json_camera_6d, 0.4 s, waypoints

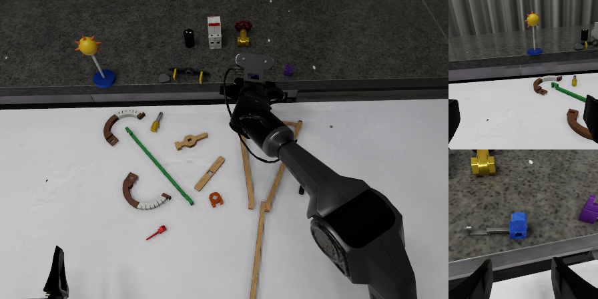R 78 -161 756, 16 -45 88, 98 15 -10, 44. L -327 178 495, -7 -84 54, 99 0 11, 100. Camera 710, 0 -48 -88
{"right": {"position": [0.078, -0.161, 0.756], "rotation": [0.084, -0.883, -0.462, 0.984, 0.148, -0.104], "gripper": 0.044}, "left": {"position": [-0.327, 0.178, 0.495], "rotation": [0.092, -0.546, -0.833, 0.994, -0.005, 0.113], "gripper": 0.100}}

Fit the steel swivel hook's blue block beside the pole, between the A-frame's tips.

{"right": {"position": [0.077, -0.182, 0.727], "rotation": [0.086, -0.851, -0.517, 0.986, 0.148, -0.080], "gripper": 0.045}, "left": {"position": [-0.327, 0.178, 0.495], "rotation": [0.092, -0.546, -0.833, 0.994, -0.005, 0.113], "gripper": 0.100}}
